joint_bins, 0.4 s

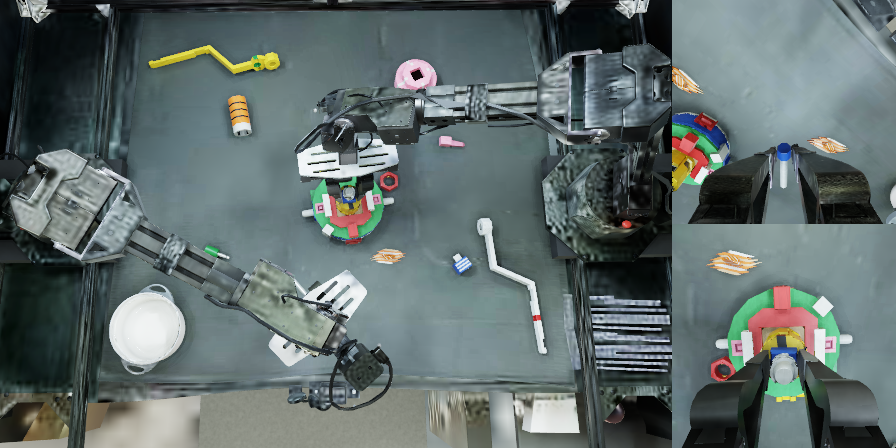R joints -8 23 -3 13 72 72, 3 -25 97, -22 -3 -98, -11 99 0, 22. L joints -27 33 -23 9 88 18, -176 34 119, 21 5 -98, -67 73 -11, 10. Camera -264 -1 990, 24 0 -97, -1 -100 0

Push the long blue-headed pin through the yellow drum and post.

128 128 128 128 127 128 0 134 150 99 140 142 191 0
